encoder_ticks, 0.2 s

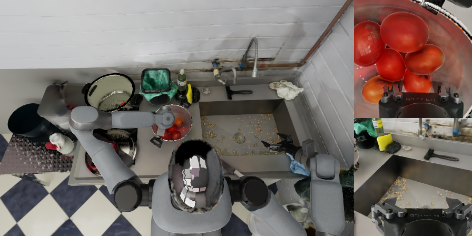R joints -143 47 110 122 55 -32 -49, 299 -450 168, 73 34 -60, 40 -92 -4, 102. L joints 141 51 -90 -117 31 -15 65, 477 111 53, 42 2 -91, 22 97 13, 62. Camera -119 42 1150, 49 0 -87, -3 -100 -1
421,2584,3300,3432,2670,1681,1487,102,3655,2632,1020,716,2404,1879,2793,62

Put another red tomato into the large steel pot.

421,2584,3300,3432,2670,1681,1487,102,3654,2632,1020,716,2404,1879,2792,54
